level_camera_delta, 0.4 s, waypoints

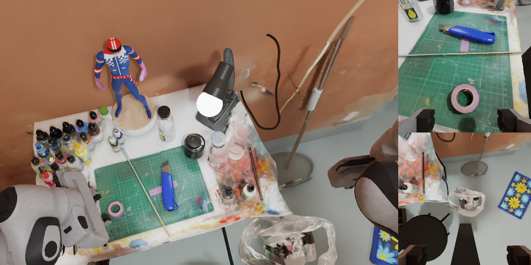R 354 737 276, 0 100 0, 99 0 13, 75. L -254 953 280, 44 87 23, 46 -1 -89, 61. Camera 1020, 0 88 47, 100 0 0

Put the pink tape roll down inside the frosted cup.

R500500500500500500502 L523545513500500499495
